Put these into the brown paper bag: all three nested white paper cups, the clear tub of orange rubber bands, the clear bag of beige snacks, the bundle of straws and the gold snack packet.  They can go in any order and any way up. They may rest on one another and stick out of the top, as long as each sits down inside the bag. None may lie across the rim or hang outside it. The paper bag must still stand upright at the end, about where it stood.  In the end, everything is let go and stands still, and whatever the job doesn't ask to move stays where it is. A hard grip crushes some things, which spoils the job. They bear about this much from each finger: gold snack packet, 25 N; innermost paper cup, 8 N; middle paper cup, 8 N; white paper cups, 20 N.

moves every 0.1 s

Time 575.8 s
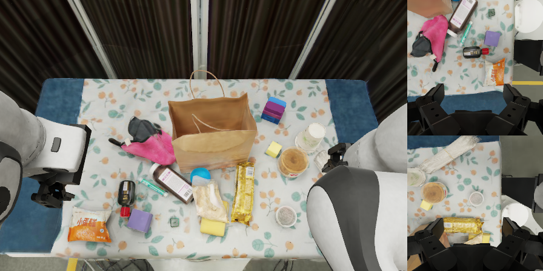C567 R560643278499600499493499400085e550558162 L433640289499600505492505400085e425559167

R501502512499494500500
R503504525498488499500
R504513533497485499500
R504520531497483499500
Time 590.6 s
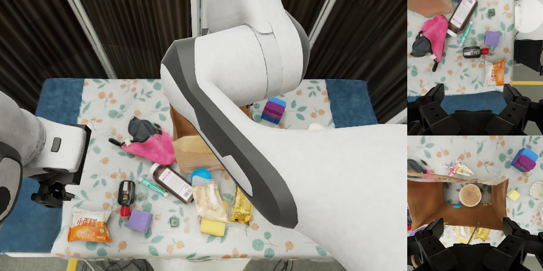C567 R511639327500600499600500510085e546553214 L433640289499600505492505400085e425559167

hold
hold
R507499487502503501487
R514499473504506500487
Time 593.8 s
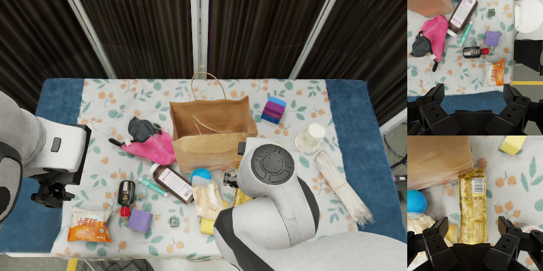C567 R527693295502599513599500485072e547551207 L433640289499600505492505400085e425559167

R500511500
R500508501
R500507501
R500508500
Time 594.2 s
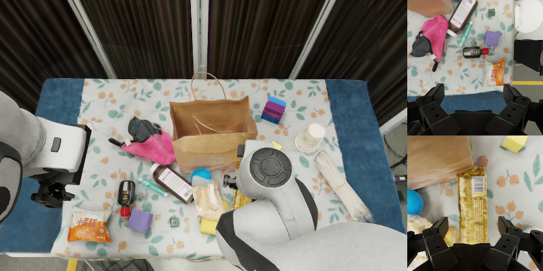C567 R527696294502599513599500485072e547552211 L433640289499600505492505400085e425559167

R500509501
R500506501
R500503501
hold
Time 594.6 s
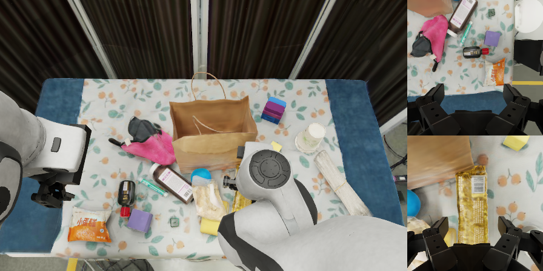C567 R527698295502599513599500485072e547553214 L433640289499600505492505400085e425559167

hold
hold
R499511502
R499519503
R499523504
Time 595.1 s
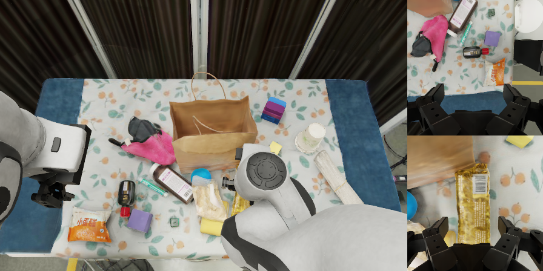C567 R527703295502599513599500485072e548554219 L433640289499600505492505400085e425559167

R501517505501499500500
R500511504
R499510501
R499509501
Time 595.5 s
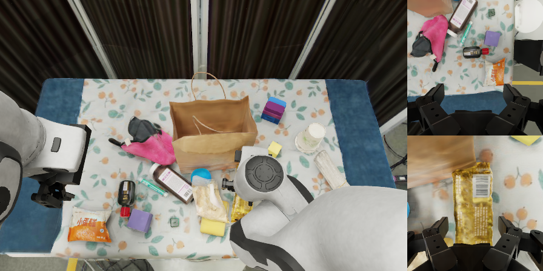C567 R527708296502599514599500486072e548557227 L433640289499600505492505400085e425559167

R500507502
R500507502
R500507502
R500507502
